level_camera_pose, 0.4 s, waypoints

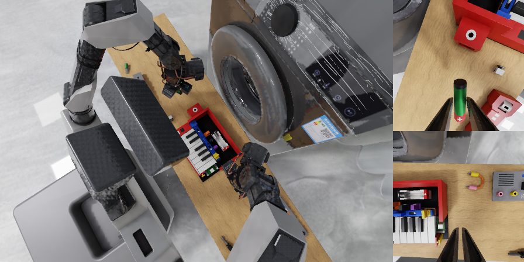R 128 706 -7, -1 100 0, 55 0 -84, 0. L -92 731 357, -8 99 15, -53 8 -84, 16. Camera 1167, 0 97 23, 100 0 0
R532676248499600500555500416000 L477683339492599515447508416016

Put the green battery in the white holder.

R550669221500600501553501415000 L487681333500600507486507401001
